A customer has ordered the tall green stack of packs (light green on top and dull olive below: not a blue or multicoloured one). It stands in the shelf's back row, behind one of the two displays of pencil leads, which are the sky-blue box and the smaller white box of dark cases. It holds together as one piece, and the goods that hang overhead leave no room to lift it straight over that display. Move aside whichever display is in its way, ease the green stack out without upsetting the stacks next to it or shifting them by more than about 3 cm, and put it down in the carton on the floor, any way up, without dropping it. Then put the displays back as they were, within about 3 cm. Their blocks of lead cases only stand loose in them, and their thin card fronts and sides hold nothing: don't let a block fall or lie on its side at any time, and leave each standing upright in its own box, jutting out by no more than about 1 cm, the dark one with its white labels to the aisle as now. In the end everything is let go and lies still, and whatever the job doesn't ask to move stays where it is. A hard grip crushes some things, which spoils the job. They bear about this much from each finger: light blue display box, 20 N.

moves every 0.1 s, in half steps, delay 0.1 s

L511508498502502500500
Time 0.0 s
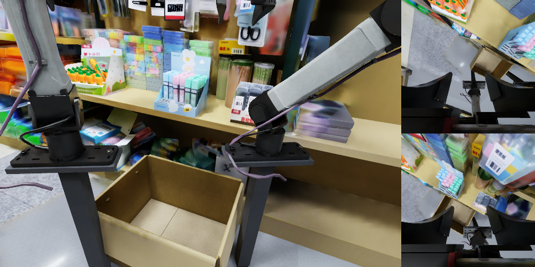C527 R524496405489555583599500514087 L411495414493587549599502510087

L524514495506502499500
L545526489512504500490
L564524485522504501490
L566516487528502502494
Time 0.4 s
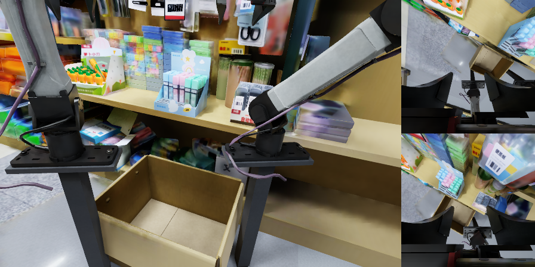C527 R524496405489555583599500514087 L416501412496588547600501507081

L563514493531500500491
L561518500533498501491
L565526501531498498494
L548512506527496499500
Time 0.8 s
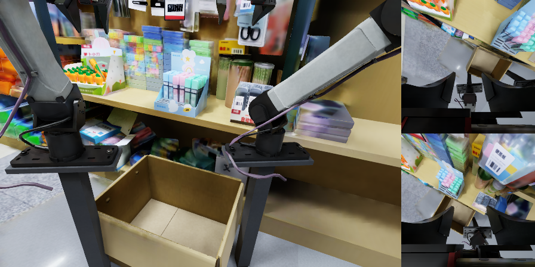C527 R524496405489555583599500514087 L428508408499584555600501501069

L545508507529494498491
L552512507531494498491
L564526497531496496495
L547510502527494495500
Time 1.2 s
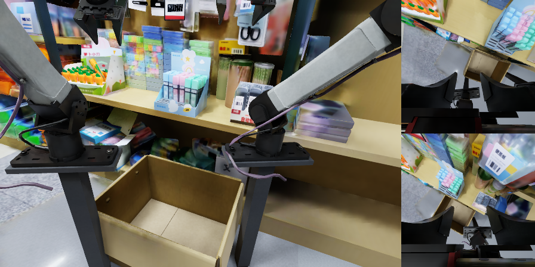C527 R524496405489555583599500514087 L439514406501579561600502496061

L543506507530490494491
L549510508530490494491
L563524501530494494495
L544512505526492493500
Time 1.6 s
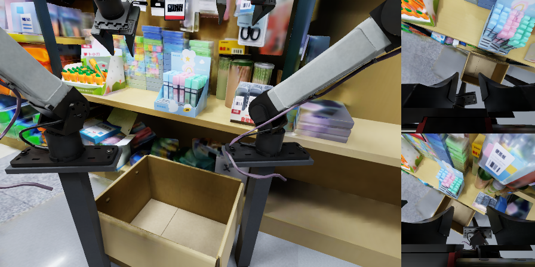C527 R524496405489555583599500514087 L449520403503574568600502493052

L543508507530490492491
L550508506532490492491
L566518499532494492494
L546506505528490492500
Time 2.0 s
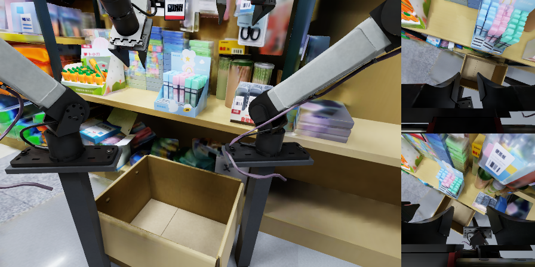C527 R524496405489555583599500514087 L458527401506568573599504489044

L545508511529488490492
L551514511529488490492
L567530504528494492500
L550518506524492491500
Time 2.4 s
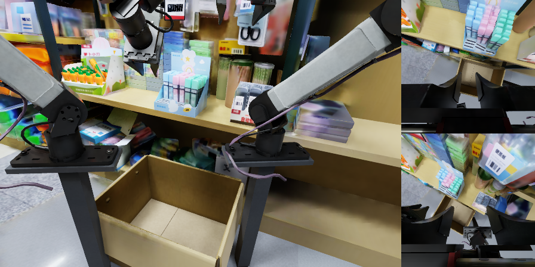C527 R524496405489555583599500514087 L467532399508560579599504487036

L549516510527490489500
L557516512531490490500
L568530506530494492500
L551520509526492493500
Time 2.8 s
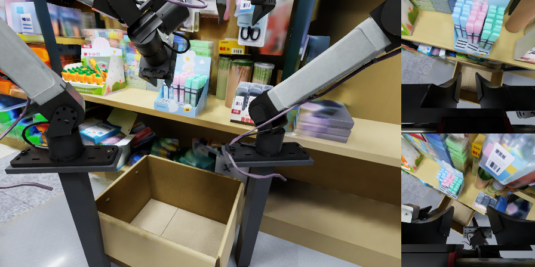C527 R524496405489555583599500514087 L476539398509553584599506485036

L551516513529490490494
L556518514531490490494
L565534509532492492500
L549522510528492494500
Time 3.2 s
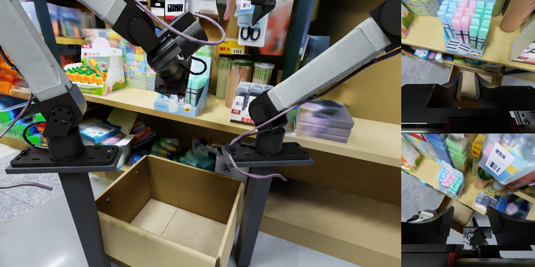C527 R524496405489555583599500514087 L486547398509545589598509485030

L551518513529492490500
L555518511533492490500
L560530508532494494500
L543518507527494495500
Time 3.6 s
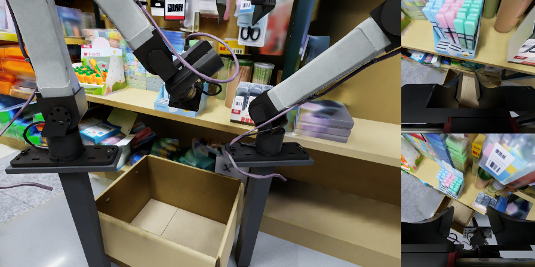C527 R524496405489555583599500514087 L494555398508535593598511487030

L535504519522494492500
L531496527520494492500
L527502528515494497500
L523504525513496499500
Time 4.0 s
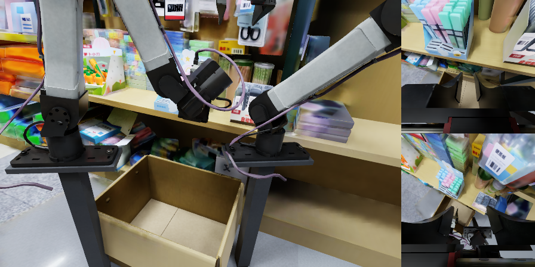C527 R524496405489555583599500514087 L500560399509528596599511487030

L521496527513494499500
L518488522511494496500
L516488522509494498500
L512488521507494497500
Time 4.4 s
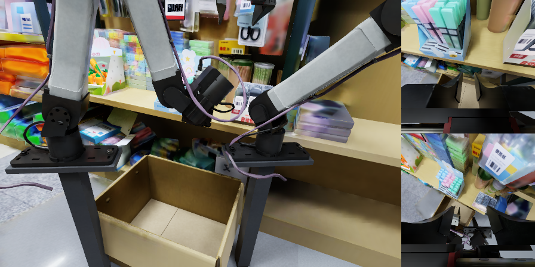C527 R524496405489555583599500514087 L502563401509525596599511487030

L509494524506494499500
L507498524506496501500
L510500522506496501500
L511496517
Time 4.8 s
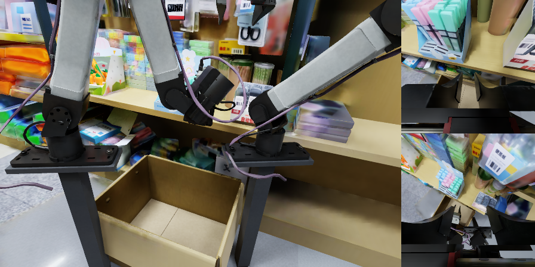C527 R524496405489555583599500514087 L503563404508524597599511489030

L510492510
L509490508
L509492508
L507492507
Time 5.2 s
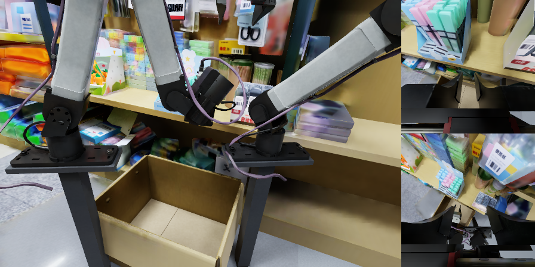C527 R524496405489555583599500514087 L503563405508523597599511489030

L507492507
L507492507
L507494507
L507494507
L507494507
L507494507
L507494507
L505494505
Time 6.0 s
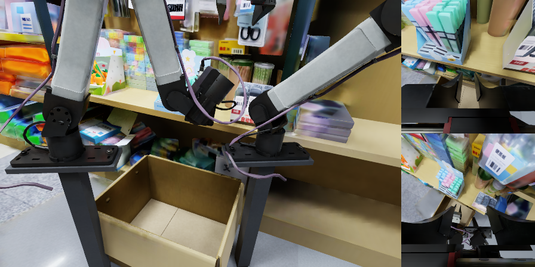C527 R524496405489555583599500514087 L504563405508523597599511489030

L499496504
L498498502
L496498501
L496498501
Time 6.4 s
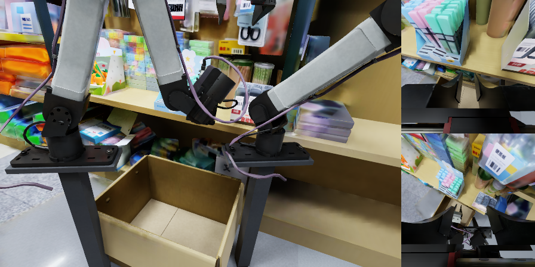C527 R524496405489555583599500514087 L505563405508522597599511489030

L496498501
L496500501
L496498501
L496500501
L496500501
L496500501
L496500501
L496498501
L501502515
L506504528502498500500
L518506553504496501500
L531506568506498499500
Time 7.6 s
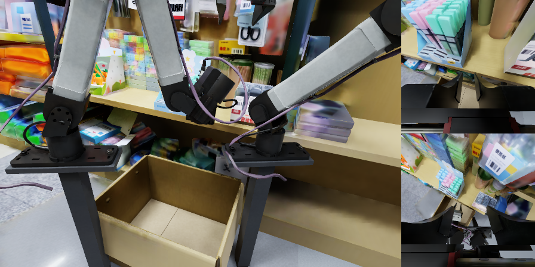C527 R524496405489555583599500514087 L504563408505521598599512492030

L532502552
L536500554502506498500
L541498560500508498500
L537498547500510498500
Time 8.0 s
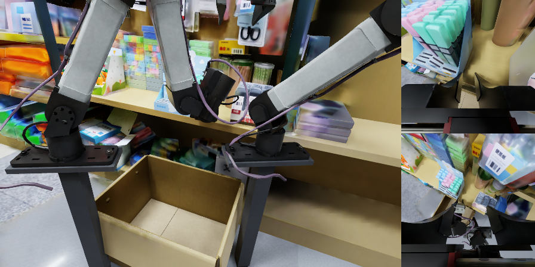C527 R524496405488555583599500514087 L507565418500518598599513497030

L536504554498510498500
L537506557498512500500
L543508568498512500506
L534508570498510500506
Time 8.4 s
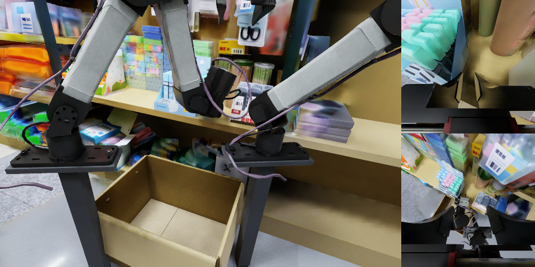C527 R524496405488555583599500514087 L510565428500518598599513498031

L507512546495512503510
L483514523495512505507
L459502518497514504507
L440492522498512500500
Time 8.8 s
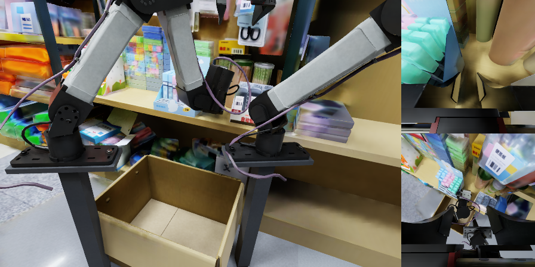C527 R524496405488555583599500514087 L512566436504519598599512494042

L429486526500510500500
L425488527499508504500
L432488525499508504500
L436488523499508504500
